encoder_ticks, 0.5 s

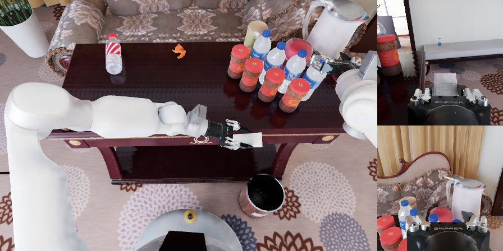R joints 48 10 -68 114 112 -25 43, 619 -379 280, 93 -9 -34, -9 -100 0, 77. L joints 146 67 -81 -92 -85 -18 23, 438 -198 45, -4 -94 -35, -100 6 -4, 50. Camera 74 -1 764, 49 3 -87, 5 -100 0
2597,2159,1275,3345,3319,1766,2542,77,3709,2811,1123,1001,1086,1845,2311,50

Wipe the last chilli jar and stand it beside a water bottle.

2597,2159,1275,3345,3319,1766,2542,77,3955,3067,912,1192,1167,1961,2171,7
